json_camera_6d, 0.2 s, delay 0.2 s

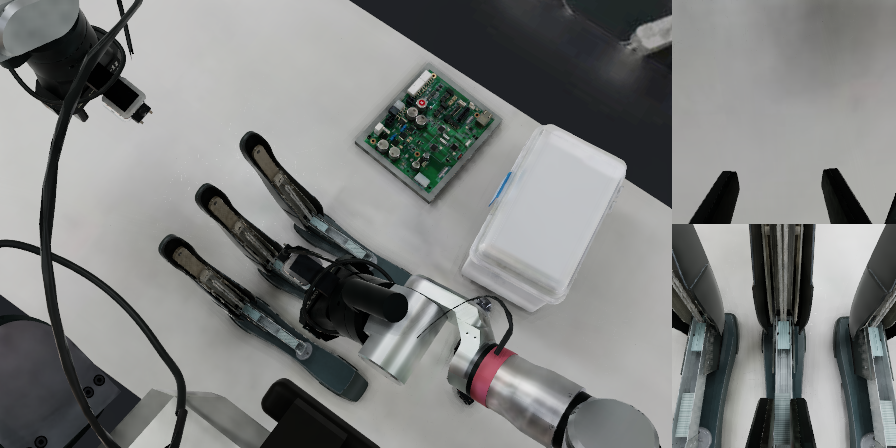R -25 100 1034, -47 -10 88, 57 -79 22, 11. L -335 -183 963, 0 27 96, -57 79 -22, 59. Camera 1090, 0 -27 -96
{"right": {"position": [-0.025, 0.100, 1.034], "rotation": [-0.675, -0.602, -0.427, 0.571, -0.792, 0.215], "gripper": 0.011}, "left": {"position": [-0.335, -0.183, 0.963], "rotation": [0.818, 0.554, -0.155, -0.575, 0.787, -0.222], "gripper": 0.059}}

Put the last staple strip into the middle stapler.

{"right": {"position": [-0.025, 0.102, 1.039], "rotation": [-0.675, -0.602, -0.427, 0.570, -0.793, 0.216], "gripper": 0.000}, "left": {"position": [-0.335, -0.183, 0.963], "rotation": [0.818, 0.554, -0.155, -0.575, 0.787, -0.222], "gripper": 0.060}}
